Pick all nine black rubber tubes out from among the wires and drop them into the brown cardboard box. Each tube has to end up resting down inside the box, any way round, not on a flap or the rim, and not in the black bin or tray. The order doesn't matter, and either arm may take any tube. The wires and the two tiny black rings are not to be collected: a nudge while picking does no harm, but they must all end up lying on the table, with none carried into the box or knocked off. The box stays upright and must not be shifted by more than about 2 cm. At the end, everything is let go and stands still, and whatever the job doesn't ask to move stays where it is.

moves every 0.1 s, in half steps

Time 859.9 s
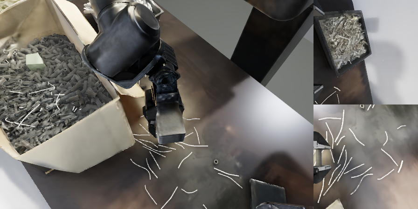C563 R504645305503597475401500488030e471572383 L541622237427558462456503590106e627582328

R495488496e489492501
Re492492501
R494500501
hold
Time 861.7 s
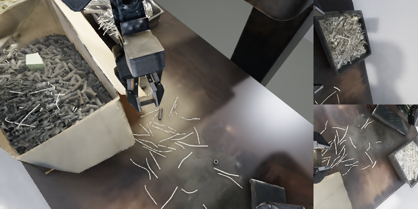C563 R495613308516589458405502469030e453555396 L541622237427558462456503590106e627582328

R414440519486500501490
R419462519490502502490
R428474523494504501490
R454482511
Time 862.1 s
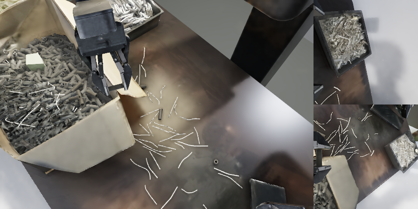C563 R478603312516586452405501470030e447545411 L541622237427558462456503590106e627582328

R453498513496504502490
R443508515494506498490
R427516525496510499490
R456514521500506500490
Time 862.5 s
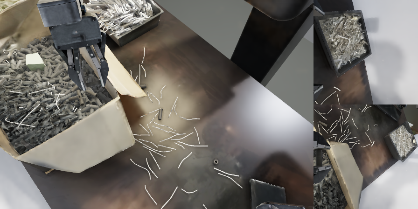C563 R467604315514584448404500474030e447541419 L541622237427558462456503590106e627582328

R462524518500508500490
R453536516498510499490
R440548525498514499490
R466532519500510500490
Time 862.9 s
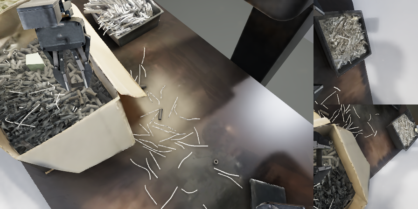C563 R457610317510583445402499481030e448541424 L541622237427558462456503590106e627582328

R472540518501512498490
R466550513498516499490
R463556519500518500490
R476550516501520498490e517528511
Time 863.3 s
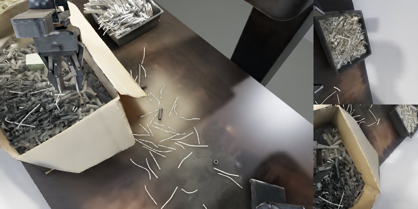C563 R450618320504582443400499492030e450543427 L541622237427558462456503590106e627582328

R481546510498526499490e518532510
R495534506500516497514
R506522505501504496514
R506490499500500500513
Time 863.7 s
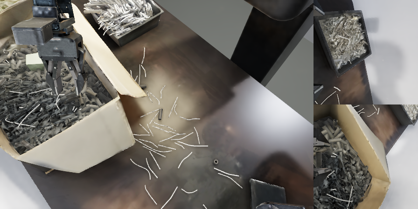C563 R448623321500582443400500501041e452546428 L541622237427558462456503590106e627582328

R506472499
R510436506
R514410512
R506436505
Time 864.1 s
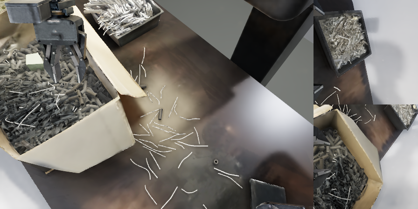C563 R451611322500582443400501501044e451542430 L541622237427558462456503590106e627582328

R498476499
hold
hold
hold
R534492500506502499477
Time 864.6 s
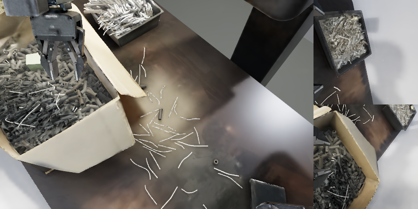C563 R452610323499583444400500502041e451541429 L541622237427558462456503590106e627582328

R568484497511504499477
R598476486508500499484
R608476483508500499500
R617490485510500498500
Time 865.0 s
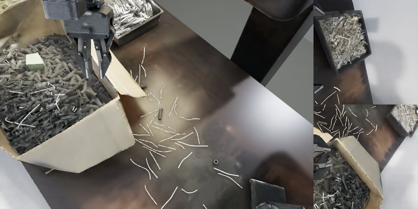C563 R470606322497587451400499506022e451547422 L541622237427558462456503590106e627582328

R618504484510500498500
R614532488510500498500e529570438
R608552489511502496500e539574444
R596580494512502495500
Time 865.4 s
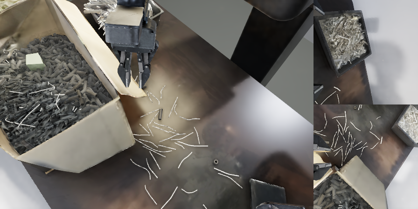C563 R487611320495590457400498508022e455558411 L541622237427558462456503590106e627582328

R579594496512502495500
R558606502514504496500
R547610503514504496500
R534606503514504496500
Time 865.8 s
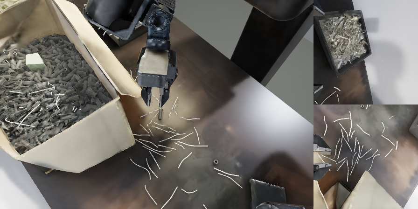C563 R499633319496594465401499510022e464569405 L541622237427558462456503590106e627582328

R527600502514504496500
R517578501514504496500e538532480
R513558503514504496500e532526480
R510530501507504498500
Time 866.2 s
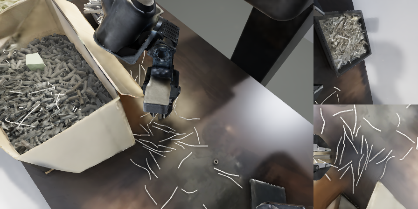C563 R501647320496596474401500513022e469574401 L541622237427558462456503590106e627582328

R506510499
R504502498
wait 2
R503512500
R504524501
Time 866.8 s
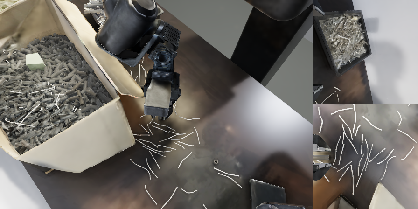C563 R501649319496596474401499513022e470574400 L541622237427558462456503590106e627582328

R505526504
R504522501
R503514500
R503510500
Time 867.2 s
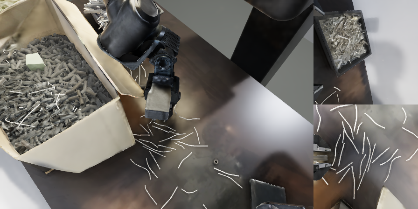C563 R502653320496597474401500513022e471575400 L541622237427558462456503590106e627582328

R503506500500502500478
R502502501500502500478
R503500500500500497488
R501500498500500497492
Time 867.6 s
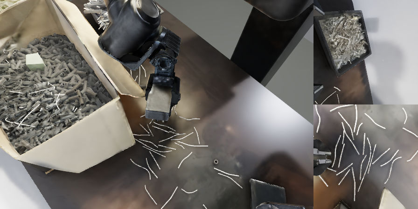C563 R502654320497597474401500514009e471575400 L541622237427558462456503590106e627582328

R497500500500500500492
R497500500500500500492
R497484500
R498470499
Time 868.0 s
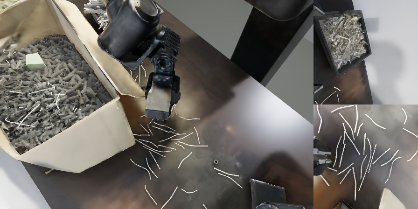C563 R502653320497597475401501514009e471575400 L541622237427558462456503590106e627582328

R497454497
R498446499
R497466497
R498488496e504504501
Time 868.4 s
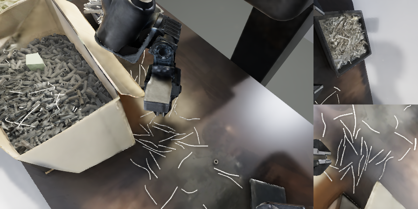C563 R502644320497597474401501514009e470574401 L541622237427558462456503590106e627582328

Re507506501
R504500501
R504502501
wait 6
R496466499489502504492
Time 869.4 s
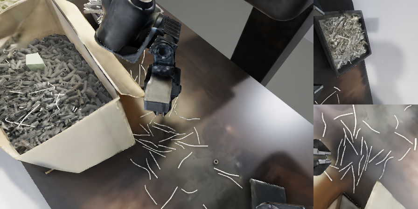C563 R502643320496596473401500514009e470574402 L541622237427558462456503590106e627582328

R491430498478504505492
R476406501473506504492
R466398503475506505492
R452396501478506505492
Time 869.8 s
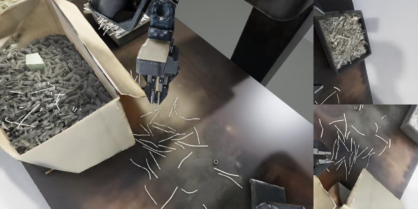C563 R498625319493590457401500517009e466570412 L541622237427558462456503590106e627582328

R445398504478506505492e477468549
R426404501479508506492e475464549
R422414503483506504492
R419438503488506505492
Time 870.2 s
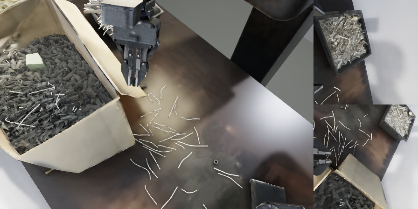C563 R485607319490584446402501520009e461563420 L541622237427558462456503590106e627582328

R419454500491506505492
R423464501492506504492
R449476502495504503492
R445494504
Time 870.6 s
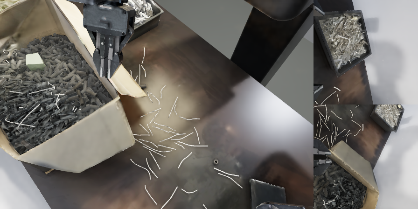C563 R474602320488581443403501522009e457556426 L541622237427558462456503590106e627582328

R435504503497504500492
R414504503497508503492
R425522505499506502492
R432538503
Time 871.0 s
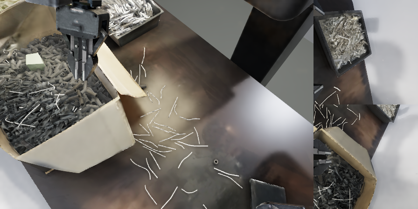C563 R460605319486580441403501524009e456553429 L541622237427558462456503590106e627582328

R438548506502506501492
R464530506e509508505
R474538507
R470552501501504498492
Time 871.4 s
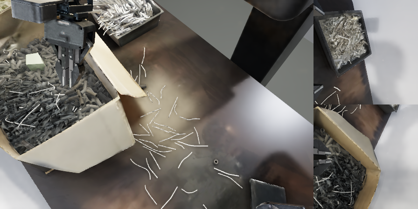C563 R451613320483580442404500527009e458554430 L541622237427558462456503590106e627582328

R471554504504506498492
R482546503505504497492
R484542500504504498492
R488528498503504500536
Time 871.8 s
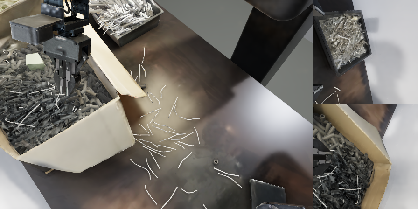C563 R447622321483582445404500530012e459556428 L541622237427558462456503590106e627582328

R497514497501502498536
R501488498500500500529
R500468500500500500510
R505432504
